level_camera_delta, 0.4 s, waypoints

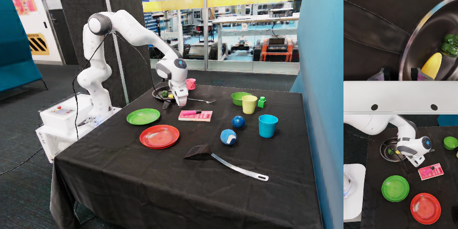R -20 526 1185, -14 90 42, -30 -45 85, 35. Camera 558, -4 47 88, 100 9 0

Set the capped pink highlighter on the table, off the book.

R514459465491504498502
